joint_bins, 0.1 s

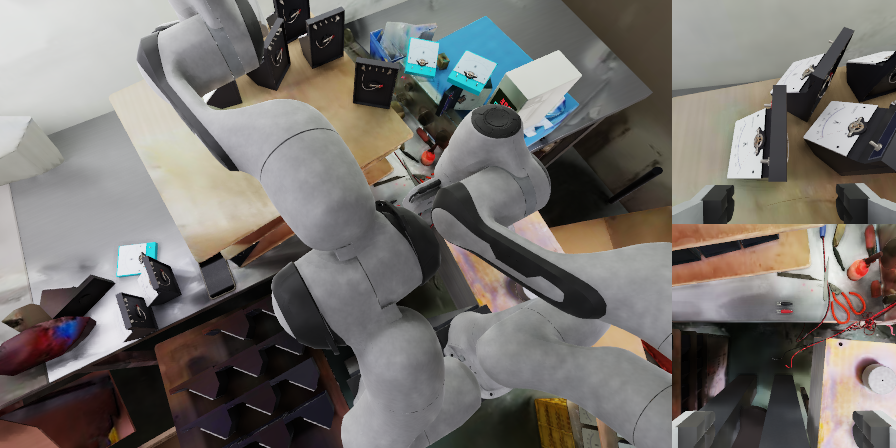R joints 1 -39 0 -159 0 120 46, 327 -138 317, 0 -1 -100, 0 -100 1, 77. L joints 0 28 2 -69 -5 122 56, 780 164 470, 42 -4 -90, -11 -99 -1, 58. Camera 157 209 1014, 30 -15 -94, -45 -89 0

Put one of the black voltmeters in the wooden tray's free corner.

128 128 128 128 128 128 128 255 128 128 128 127 128 128 128 190
